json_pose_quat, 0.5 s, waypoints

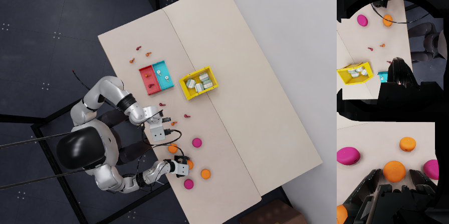R 306 -270 14, 70 -36 -62, -45 -89 1, 67. L 257 -20 202, -1 -21 -98, -98 17 -3, 0. Camera 290 -60 1077, 3 8 -100, 92 -40 0
{"right": {"position": [0.306, -0.270, 0.014], "rotation": [0.103, 0.876, -0.206, 0.423], "gripper": 0.067}, "left": {"position": [0.257, -0.020, 0.202], "rotation": [0.069, 0.639, -0.762, 0.079], "gripper": 0.000}}

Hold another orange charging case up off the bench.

{"right": {"position": [0.289, -0.254, 0.050], "rotation": [0.103, 0.877, -0.201, 0.425], "gripper": 0.068}, "left": {"rotation": [0.070, 0.638, -0.763, 0.079]}}
